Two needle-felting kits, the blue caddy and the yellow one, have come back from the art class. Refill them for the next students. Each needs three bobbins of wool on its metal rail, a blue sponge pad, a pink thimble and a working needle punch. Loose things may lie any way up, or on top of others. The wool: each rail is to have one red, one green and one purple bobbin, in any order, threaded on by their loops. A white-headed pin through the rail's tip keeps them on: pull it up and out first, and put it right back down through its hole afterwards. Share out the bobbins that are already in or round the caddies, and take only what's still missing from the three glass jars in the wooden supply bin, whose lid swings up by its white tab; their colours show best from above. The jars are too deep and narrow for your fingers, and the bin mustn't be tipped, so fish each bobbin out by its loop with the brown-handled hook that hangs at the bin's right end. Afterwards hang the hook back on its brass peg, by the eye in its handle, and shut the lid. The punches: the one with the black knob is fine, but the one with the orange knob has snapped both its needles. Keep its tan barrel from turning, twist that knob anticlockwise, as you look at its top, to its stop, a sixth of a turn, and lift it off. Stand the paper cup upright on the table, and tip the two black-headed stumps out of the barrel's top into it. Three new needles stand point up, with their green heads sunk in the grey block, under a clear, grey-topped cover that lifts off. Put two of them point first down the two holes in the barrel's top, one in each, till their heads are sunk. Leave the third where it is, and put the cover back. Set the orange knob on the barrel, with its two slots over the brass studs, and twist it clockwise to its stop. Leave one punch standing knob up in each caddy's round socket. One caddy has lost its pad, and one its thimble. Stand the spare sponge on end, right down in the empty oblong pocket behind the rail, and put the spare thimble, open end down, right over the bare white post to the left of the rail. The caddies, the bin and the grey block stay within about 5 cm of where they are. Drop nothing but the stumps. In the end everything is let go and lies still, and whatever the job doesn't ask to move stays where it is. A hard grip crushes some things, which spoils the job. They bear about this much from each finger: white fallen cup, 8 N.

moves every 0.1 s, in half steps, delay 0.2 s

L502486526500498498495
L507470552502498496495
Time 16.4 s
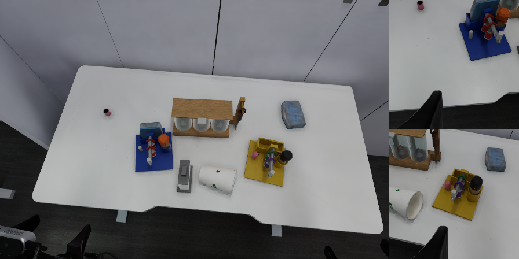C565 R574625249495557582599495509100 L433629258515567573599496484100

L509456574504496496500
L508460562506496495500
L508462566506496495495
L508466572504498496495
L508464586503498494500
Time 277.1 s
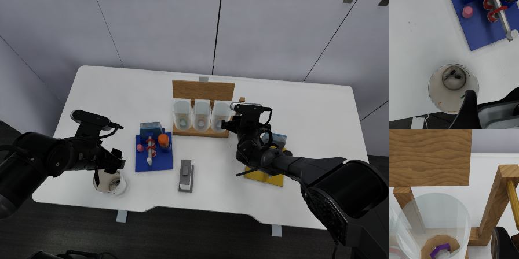C565 R537673344506557582600501491025 L444644298509595530596499474056

R420442485507476528490
R427454493504478526490
R417452487501474528490
R404440485499470530490
R391426476497464532490
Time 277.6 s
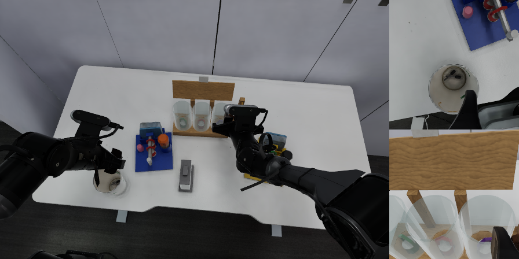C565 R525664339488554583599516504025 L444644298509595530596499474056

R386420466495460531490
R408428460492466521490
R430436458489472513490
R446442459489476507490
R452444460489478507490
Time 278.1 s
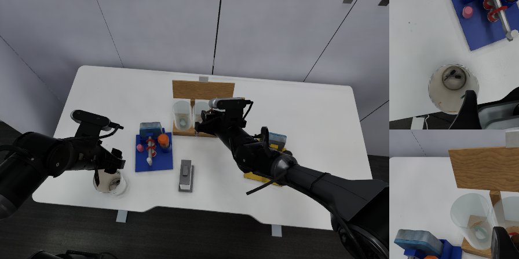C565 R507653335460553575591534525025 L444644298509595530596499474056

R473440468492488501490
R496434476496492498490
R503450486
R501468492
R498482496
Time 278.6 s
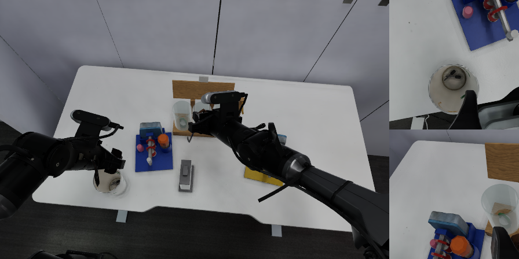C565 R502643329452558566588536532025 L444644298509595530596499474056

R496486498
R496486498
R496484498
R496484498
R496484498
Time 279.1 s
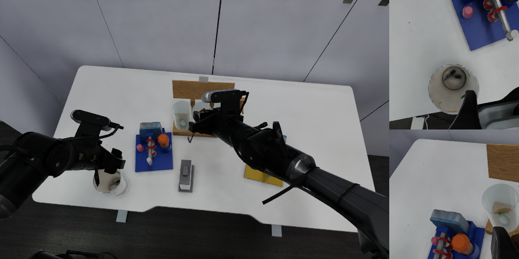C565 R502642328452559565588535533025 L444644298509595530596499474056

R496484500
R496484500
R496484498
R496486498
R496486498
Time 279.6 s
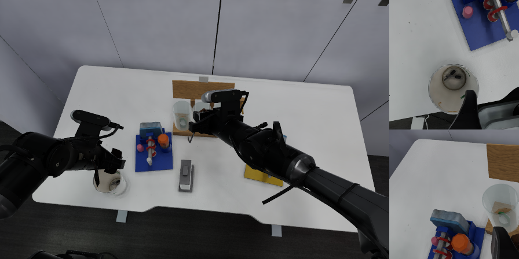C565 R502642328452559565588535533025 L444644298509595530596499474056

R496486498
R496484498
R496484500
R496486500
R496486498
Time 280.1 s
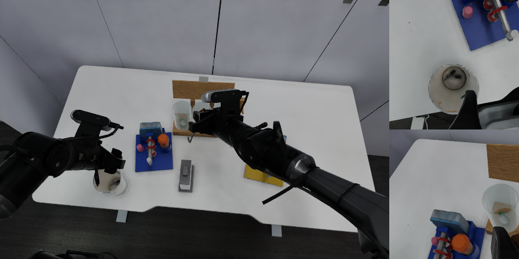C565 R502642328452559565588535533025 L444644298509595530596499474056

R496484498
R496486498
R496486500
R496486498
R496484500
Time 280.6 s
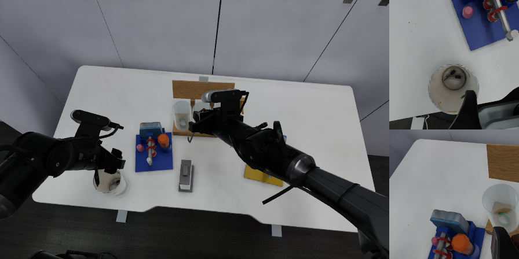C565 R502642328452559565588535533025 L444644298509595530596499474056

R496486498
R496486498
R496486498
R473472514502496498490
R450460529503490492490
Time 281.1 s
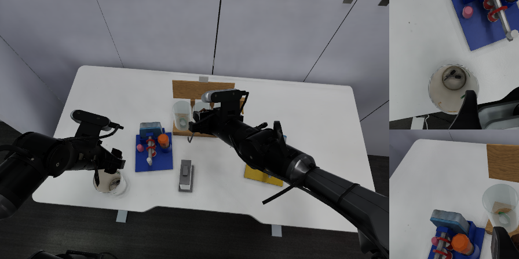C565 R502642328452559565588535533025 L444644298509595530596499474056

R435454538503488488490
R448470525503490488490
R462482524503496488490
R473486531507504485490
R476482540509508485490
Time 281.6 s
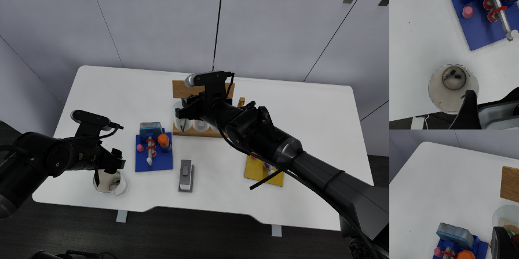C565 R494635335452560564588528539025 L444644298509595530596499474056

R476476544511510483490
R480486544513510485490
R482498542515512487490
R484508542515512491490
R486510541515512491490
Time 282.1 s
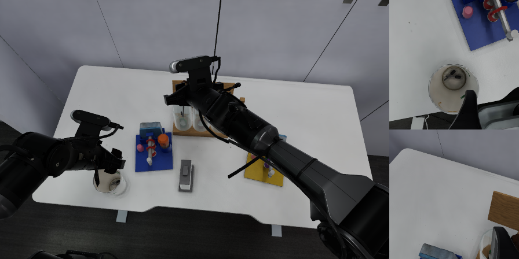C565 R490633345463561571592514536025 L444644298509595530596499474056

R484524546517520492490
R484540548520526494490
R487558535514532499490
R494564521508532499490
R497558510502528502490
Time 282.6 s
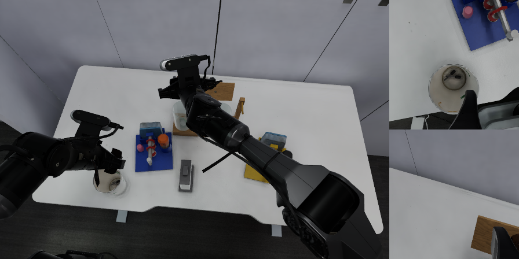C565 R488639355478554581597503525025 L444644298509595530596499474056

R498532504502518504490
R498524502502516504490
R498518502502516504490
R498518502502516504490
R500518502502512502490
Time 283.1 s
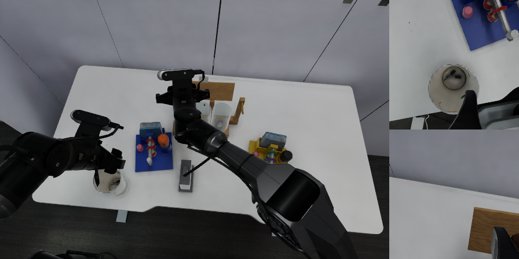C565 R488651357490553585599502510025 L444644298509595530596499474056

R500514502502510502490
R500510502502510502490
R498508502502510502490
R500506502502510502490
R500506502502508502490
